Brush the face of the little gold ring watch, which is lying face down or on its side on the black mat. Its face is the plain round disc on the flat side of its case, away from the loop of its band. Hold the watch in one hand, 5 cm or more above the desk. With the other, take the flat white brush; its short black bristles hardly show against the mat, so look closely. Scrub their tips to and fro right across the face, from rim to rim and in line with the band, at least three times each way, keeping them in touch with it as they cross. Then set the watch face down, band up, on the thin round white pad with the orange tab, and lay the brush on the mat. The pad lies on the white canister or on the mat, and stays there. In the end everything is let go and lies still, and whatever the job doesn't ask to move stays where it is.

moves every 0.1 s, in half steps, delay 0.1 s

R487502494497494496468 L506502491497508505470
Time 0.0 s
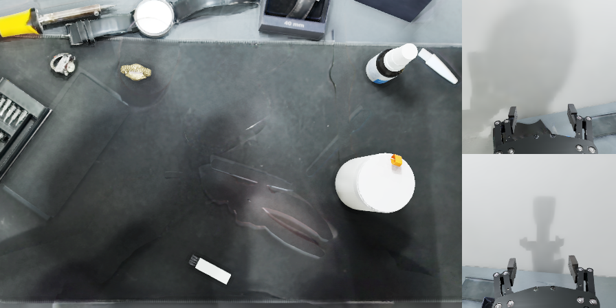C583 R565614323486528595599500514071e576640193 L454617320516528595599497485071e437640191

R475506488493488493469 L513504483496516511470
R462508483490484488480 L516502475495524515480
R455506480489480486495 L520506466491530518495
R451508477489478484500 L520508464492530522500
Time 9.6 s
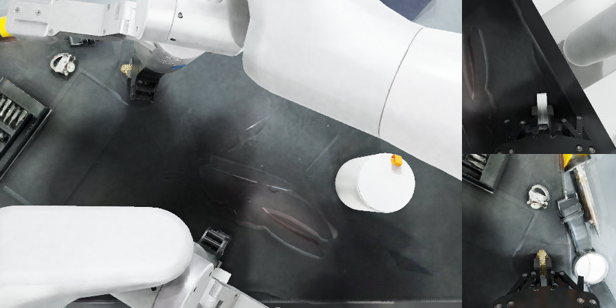C583 R489673286475597502510500600006e570574250 L510675228523596487450500413012e418597233

R507460497491506504494 L508450523510520488490
R511458494485508505494 L510464529514528487490
R517460495485508505494 L507476527514532489490
R519462494485508507494 L506484523517532491490
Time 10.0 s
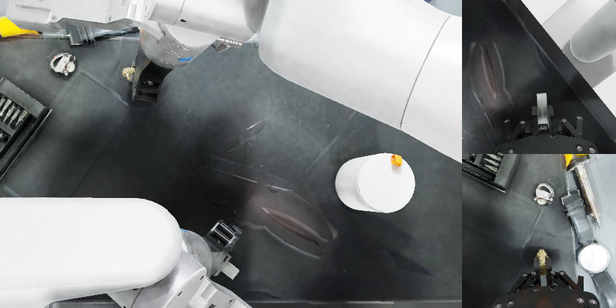C583 R491665283472596494513511599006e573571249 L513667232530595490435512425012e416591234

R524464489483510505494 L504488522517532493490
R528464485483510505494 L504488520517532495490
R529466482485510507494 L504490520517530495490
R531468480485510505494 L503492516517532495490
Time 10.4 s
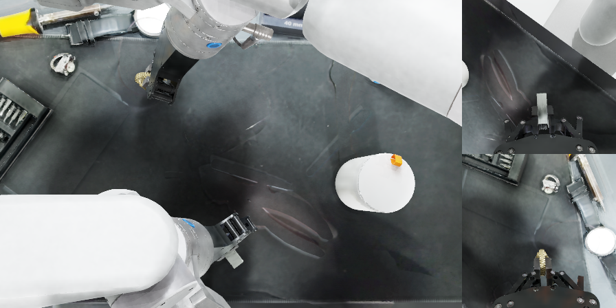C583 R496659280467593484519523595007e579569248 L514665236533594494420524445012e416587235

R532470478483508505494 L503492516520532496490
R532472476483508507494 L503492516520530496490
R538474474483510505494 L506492511520532496490
R538476474483510505494e538478487 L504492509520532498490
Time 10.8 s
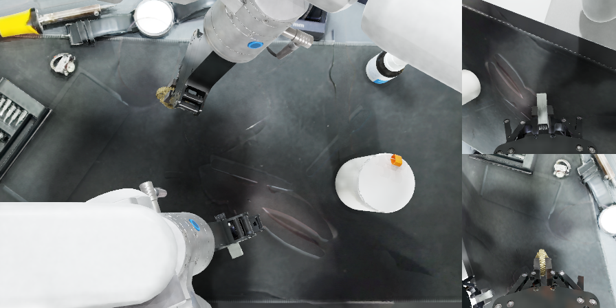C583 R502654274462589474523537590007e587567246 L515664240535594500411533470012e416583236

R538478474485508505494e536478485 L503492507520532498490
R540480476485508505494 L505492507520532496490
R538482472483510505494 L505492507520530496490
R539486472483510505494 L503492507520530498490
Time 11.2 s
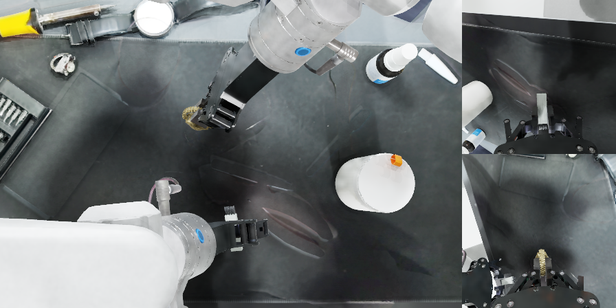C583 R509650268457583466527548583007e595565243 L517663241538593505407538497012e416580237

R537488471483508505494 L501492508520532498490
R538490472483508505494e529488482 L501492508520532498490
R533492471483510505494e528488485 L501492506520530500490
R532494478485510505494 L503492506520530498490e495496497
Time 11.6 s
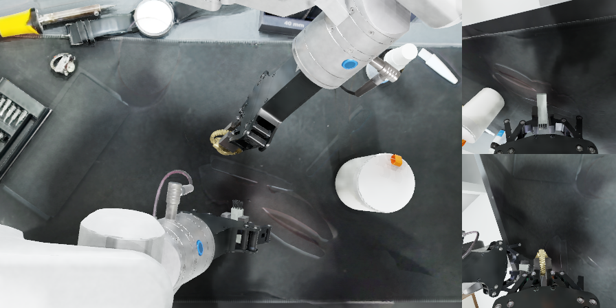C583 R516649262451576458530560574007e601564240 L517661243540591510410537524012e415577237

R520496486491504504494 L502494502512518498490e495502495
R516498487491504504494 L500496502510514498490
R517498483487506505494 L505494503516522499490
R517502484488506502494 L500496502512518500490
